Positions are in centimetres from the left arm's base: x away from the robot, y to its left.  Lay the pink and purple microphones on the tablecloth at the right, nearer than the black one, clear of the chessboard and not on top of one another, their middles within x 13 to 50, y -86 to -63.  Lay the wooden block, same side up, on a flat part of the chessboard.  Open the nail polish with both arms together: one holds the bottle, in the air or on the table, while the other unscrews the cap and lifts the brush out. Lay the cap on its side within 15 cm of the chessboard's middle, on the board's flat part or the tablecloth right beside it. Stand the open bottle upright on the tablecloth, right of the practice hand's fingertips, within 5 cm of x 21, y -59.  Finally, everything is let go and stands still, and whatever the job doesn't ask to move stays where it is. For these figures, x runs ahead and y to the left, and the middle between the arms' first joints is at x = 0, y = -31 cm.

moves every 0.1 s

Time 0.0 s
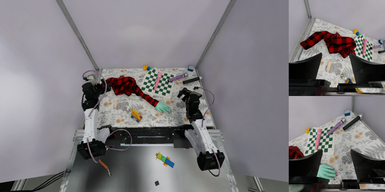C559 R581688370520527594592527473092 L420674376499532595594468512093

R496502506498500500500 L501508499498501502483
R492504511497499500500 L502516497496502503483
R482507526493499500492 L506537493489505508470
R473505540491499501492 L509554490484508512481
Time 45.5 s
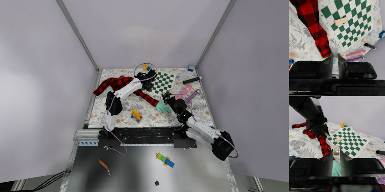C559 R538688366454507589588491546019 L512701389506586551572461557015

R563545466483474492490 L539532561541535527490
R554551463482470495490 L540534560542536527490
R542567461482468498490 L542531560542536526490
R538571460485467502490 L544527559543536525490
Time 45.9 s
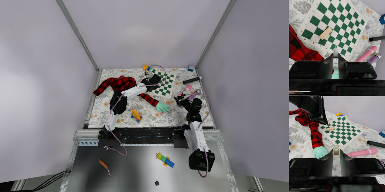C559 R563699363450521584584491553019 L523712403513567573593467513015

R528574463490470505490 L545524558543535523490
R516571467495472508490 L545525554543535522490
R495551475504475507490 L540529545538531519490
R490533485510480504490 L534533537533527516490
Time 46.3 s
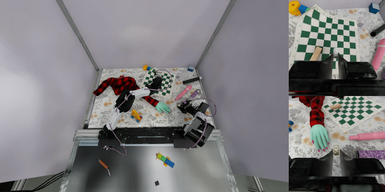C559 R573726354435532569575508566019 L535721416530544585595488473015

R494515495514487501490 L524533525524519510490
R495502501513491500490 L515530518518513506490
R496492503512495500490 L507521514513507502490
R496489503508496502490 L501516511509503500490
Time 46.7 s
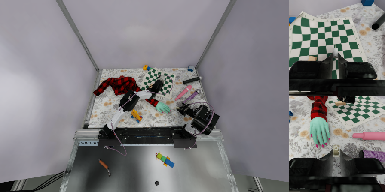C559 R572731353431529566569501572019 L540729420539534585591499458015

R496488502506497504490 L497513509506501500490
R494489500504498505490 L495514507504500500490
R494489500503498506490 L494516506
R494490500502498507490 L494518505
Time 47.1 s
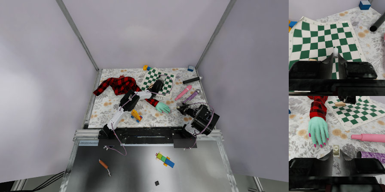C559 R573731354431529567569497572019 L541727421541531586590500457015

R493490499501498507490 L493519505
R493490499501498507490 L493520505
R493490499501498507490 L493520504
R493490499501498507490 L493520504
R493490499501498507490 L493520504
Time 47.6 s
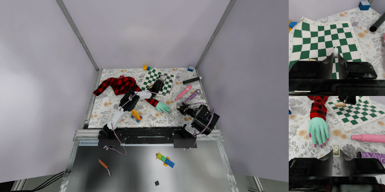C559 R573731354431528567569497573019 L541727421541531586590500457015

R494491499501499507490 L493520504
R495492498500499506490 L493521504
R495493498500499506490 L493520504
R495493498500499505490 L495514503
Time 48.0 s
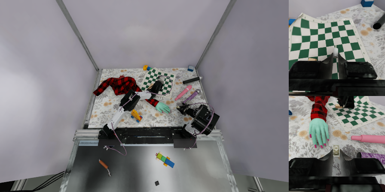C559 R572730354431527567569497573019 L540732421540532586591501458015

R495493498500499506490 L497505502
R495493498500499506490
R495493498500499505490
R495493498499499505490
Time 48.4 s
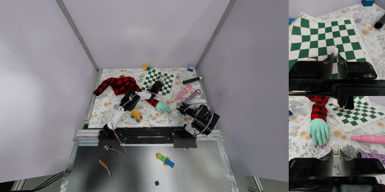C559 R572730354430527567568497573019 L540732421540531586591501458015

R495494498499499505490
R495494498500499505490
R495494498500499505490
R495494498500499505490
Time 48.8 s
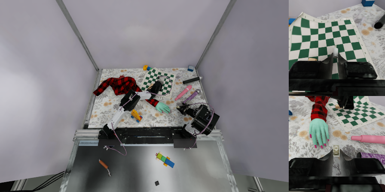C559 R572730354430527567568497573019 L540732421540530586591501458015

R495494498499499505490
R495494498500499505490
R496494498499499505490
R496495498499499505490
